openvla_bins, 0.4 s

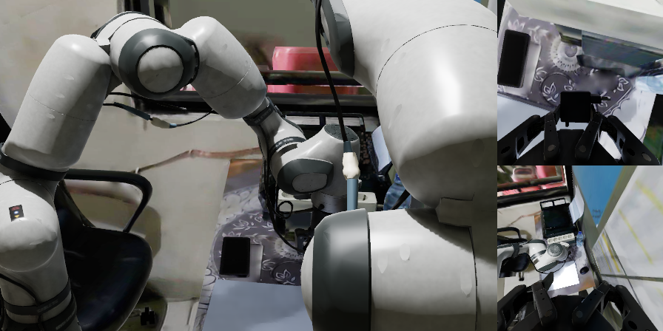R 242 -140 876, 17 60 78, 94 14 -31, 89. L 172 223 1261, -3 82 56, 99 -7 15, 65. Camera 828, 0 -89 -45

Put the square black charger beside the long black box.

128 128 128 128 128 128 255 133 124 138 128 146 137 71
